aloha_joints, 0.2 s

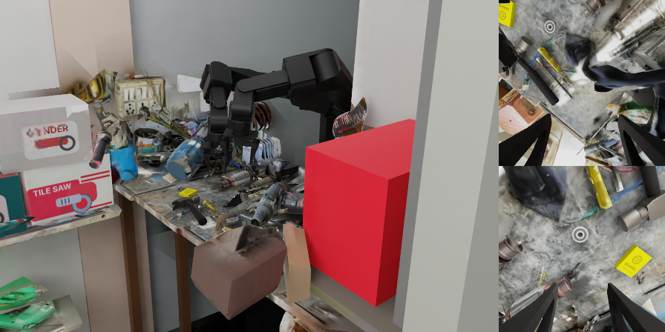R joints -101 0 113 -67 -107 -3 72, 513 70 100, 7 -1 -100, 86 -50 7, 52. L joints -59 -154 46 67 -6 -67 49, 536 252 197, 0 -13 -99, -75 66 -8, 71. Camera 1367 1558 740, -52 -78 -34, -83 55 0
[-1.024, -2.696, 0.810, 1.162, -0.109, -1.171, 0.848, 0.71, -1.754, -0.003, 1.968, -1.167, -1.859, -0.060, 1.263, 0.52]

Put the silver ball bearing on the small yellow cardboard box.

[-1.024, -2.696, 0.810, 1.162, -0.109, -1.171, 0.848, 0.71, -1.709, -0.050, 1.971, -1.053, -1.862, -0.003, 1.278, 0.46]
